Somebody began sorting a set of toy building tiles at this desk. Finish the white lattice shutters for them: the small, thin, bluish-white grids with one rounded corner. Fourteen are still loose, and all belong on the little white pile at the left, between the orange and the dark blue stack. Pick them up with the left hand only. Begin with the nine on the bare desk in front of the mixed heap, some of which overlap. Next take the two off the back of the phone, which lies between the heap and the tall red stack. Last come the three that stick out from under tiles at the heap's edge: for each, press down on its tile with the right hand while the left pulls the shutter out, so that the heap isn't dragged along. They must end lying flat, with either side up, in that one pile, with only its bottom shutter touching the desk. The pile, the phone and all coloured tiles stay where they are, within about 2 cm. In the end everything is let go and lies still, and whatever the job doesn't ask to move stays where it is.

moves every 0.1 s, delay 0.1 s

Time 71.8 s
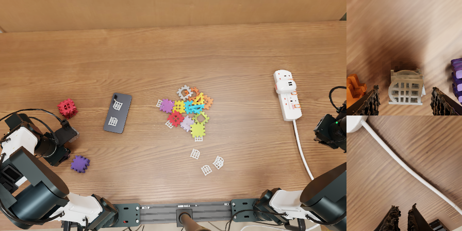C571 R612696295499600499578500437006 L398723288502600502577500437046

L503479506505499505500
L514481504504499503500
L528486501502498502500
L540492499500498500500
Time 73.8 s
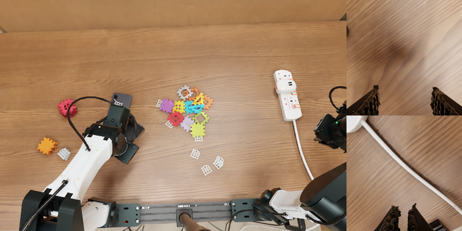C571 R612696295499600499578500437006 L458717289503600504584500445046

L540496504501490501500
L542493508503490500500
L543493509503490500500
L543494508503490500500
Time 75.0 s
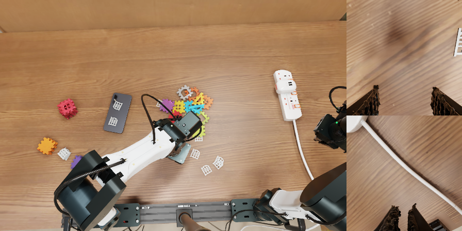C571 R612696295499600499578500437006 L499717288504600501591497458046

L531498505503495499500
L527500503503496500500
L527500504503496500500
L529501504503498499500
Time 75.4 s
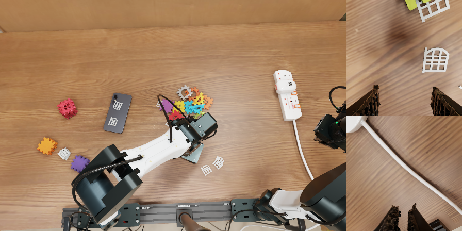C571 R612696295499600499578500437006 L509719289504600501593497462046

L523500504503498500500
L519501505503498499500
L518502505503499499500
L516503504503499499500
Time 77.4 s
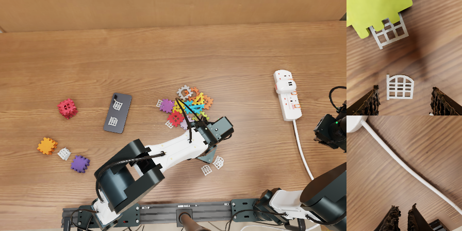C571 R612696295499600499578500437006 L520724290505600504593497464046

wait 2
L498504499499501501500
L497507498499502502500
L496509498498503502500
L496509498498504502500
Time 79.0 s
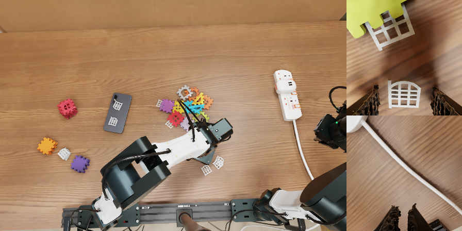C571 R612696295499600499578500437006 L518728289501600502593500462046

L498502499
L498502499
L498502499
L498502498
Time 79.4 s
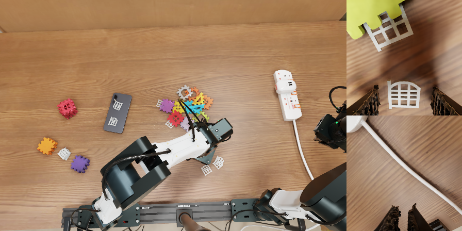C571 R612696295499600499578500437006 L518728289501600502592500461046

L498502498
L498502498
L498502498
L498502498500500500477
L498502498500500500477
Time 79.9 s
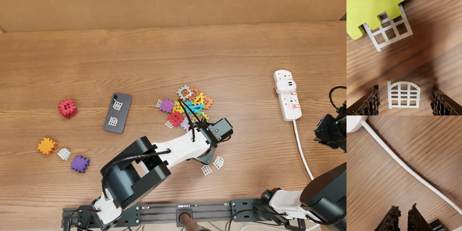C571 R612696295499600499578500437006 L519728289501600501592499461040

L496502498500500501489
L496502498
L496501498
L496502498
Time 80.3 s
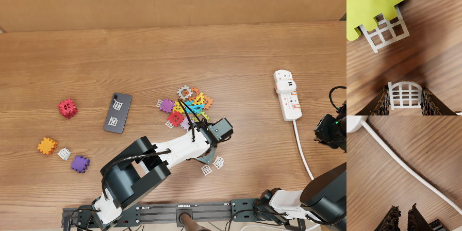C571 R612696295499600499578500437006 L519728289502600501592499461028

L495502499500500502506
L495502499
L496501499
L496502499
L496502499
L495502499
L496501499
L496501499
L496501499
L497501500
L497501500
L497501500
L497501500
L497501500
L497501500
L497501500
L497501500
L497501500
L499495501501500499500
L501490502502500498500
L503483503503500496500
L507477505505500494500
L502470509504500494500
L497462514504500493500
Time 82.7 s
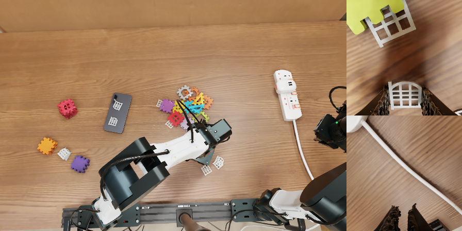C571 R612696295499600499578500437006 L517727288501600502592500461028

L488461520504501493500
L481464526504501493500
L474471526503503494500
L473476524503504494500
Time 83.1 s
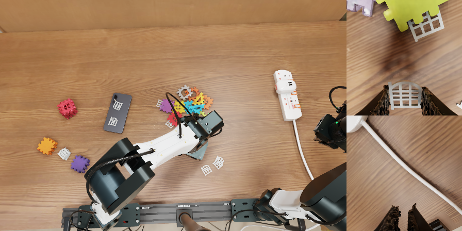C571 R612696295499600499578500437006 L510721293501600502592500461028

L472479522503505494500
L472481521503505494500
L471482520503506494500
L471482519503506494500
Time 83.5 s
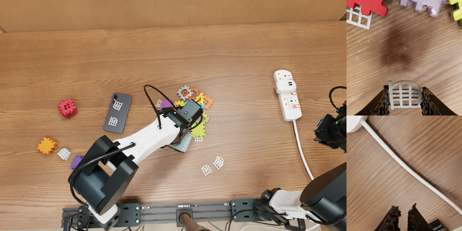C571 R612696295499600499578500437006 L496720298500600502592500460028

L470482519503506494500
L470482518503506494500
L470483517503507494500
L470483516504507494500
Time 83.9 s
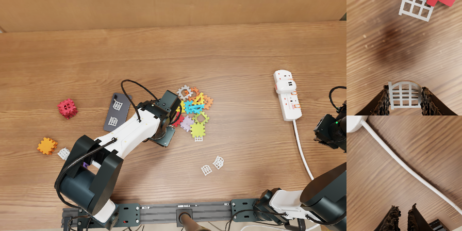C571 R612696295499600499578500437006 L483720302500600501591500458028

L470484515504508495500
L469484514504508495500
L468484513504508495500
L467484512504507495500
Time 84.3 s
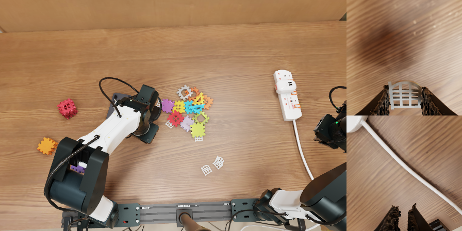C571 R612696295499600499578500437006 L469719304500600499589500455028

L467484511505507495500
L467484510505508495500
L467485508505508496500
L467485508506508496500
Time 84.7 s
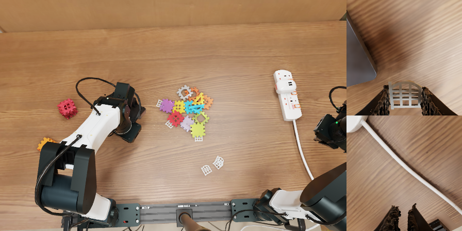C571 R612696295499600499578500437006 L455719304500600497588499452028

L466485506506508496500
L465485506506508497500
L465485505506508497500
L464486503506508497500
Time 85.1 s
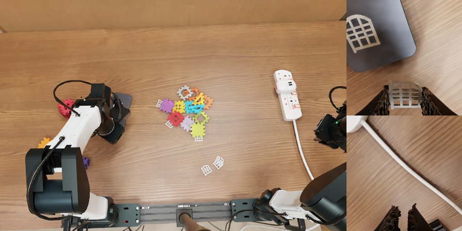C571 R612696295499600499578500437006 L441719303500600496586498449028

L463486502506508498500
L463486501507508498500
L463485500507508499500
L463485499507507499500
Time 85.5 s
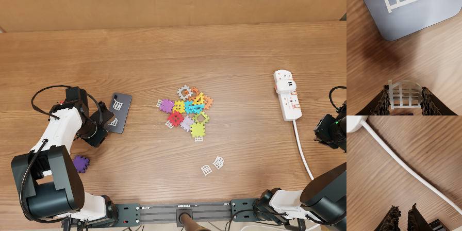C571 R612696295499600499578500437006 L428719300501600495584496446028

L463485498507507500500
L462486497507507500500
L461486496507507501500
L460486495507507501500
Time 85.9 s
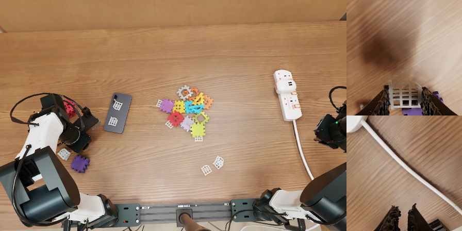C571 R612696295499600499578500437006 L416719294502600495582495443028

L462486496507507501500
L465487499507506502500
L470487503507506502500
L474491506506505502500
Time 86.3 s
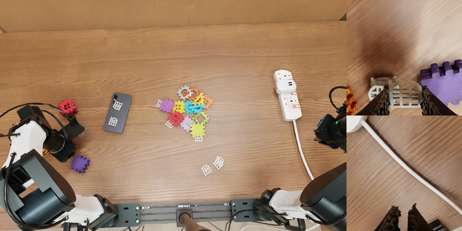C571 R612696295499600499578500437006 L406719288503600495580495441027

L477494508506504502500
L478494510507503503500
L480492513507502503500
L485493514507501503500
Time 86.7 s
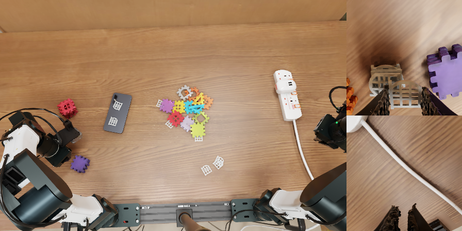C571 R612696295499600499578500437006 L402720285504600495578494438027

L488496515507501503500
L488497515507500503500
L491497512505500502500
L493499510505500501500
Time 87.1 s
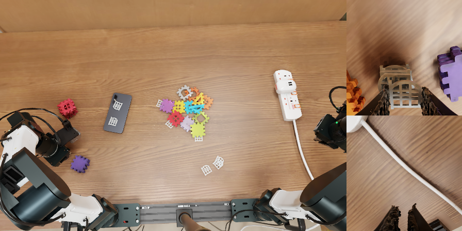C571 R612696295499600499578500437006 L400722286502600496578496437027

L493499510505499501500
L494498509505499501500
L495497508504499501500
L495495508505499501500
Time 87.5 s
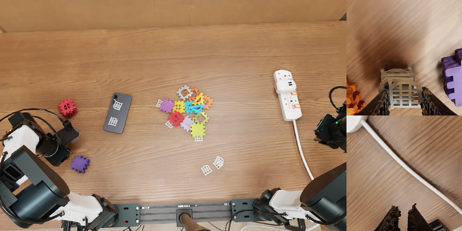C571 R612696295499600499578500437006 L400723286502600496577496437027

L495495508505499501500
L495495508505499501500
L495494508505499501500
L495494508504499501500
L496495507504499500500
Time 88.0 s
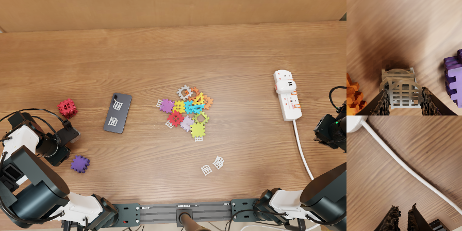C571 R612696295499600499578500437006 L399723287502600497578497437027

L497495507503500501500
L497495506
L497495506
L498495505
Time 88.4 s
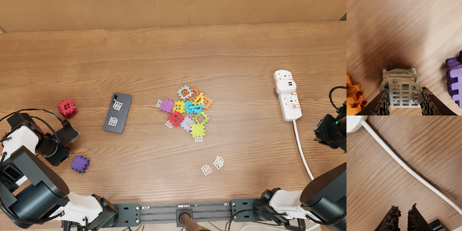C571 R612696295499600499578500437006 L399723287502600499578497438027

L498495505
L497495505
L498495504
L499496503
L500498501
hold
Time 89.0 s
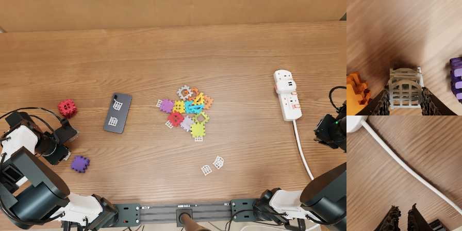C571 R612696295499600499578500437006 L398722288501600500578499438027

hold
hold
L500500499500500499520
L500500499500500499520
L501500500500500500511
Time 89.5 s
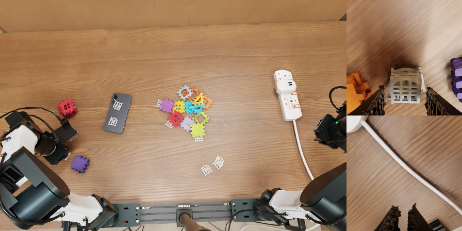C571 R612696295499600499578500437006 L398722288501600501578500438041

hold
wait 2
L499496500501500501500
L498492502503500502500
L497487503504500503500
